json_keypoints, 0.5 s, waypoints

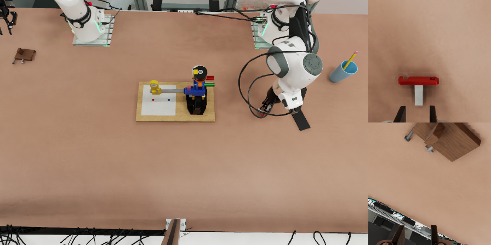R 127 -848 163, 83 16 -54, -39 84 -36, 33. L 456 402 67, -3 -4 -100, 90 -44 -1, 30. Camera 840 27 936, -32 0 -95, -1 100 0
{"right": {"points": [27.8, -867.0, 228.0, 137.7, -870.7, 173.1, 116.8, -826.0, 153.8]}, "left": {"points": [458.7, 406.5, 187.0, 478.2, 391.0, 67.0, 433.0, 412.9, 67.3]}}

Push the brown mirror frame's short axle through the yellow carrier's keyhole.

{"right": {"points": [-8.1, -866.8, 153.2, 96.5, -895.6, 95.3, 94.8, -842.3, 90.5]}, "left": {"points": [458.8, 406.4, 187.1, 478.3, 390.9, 67.1, 433.1, 412.8, 67.4]}}
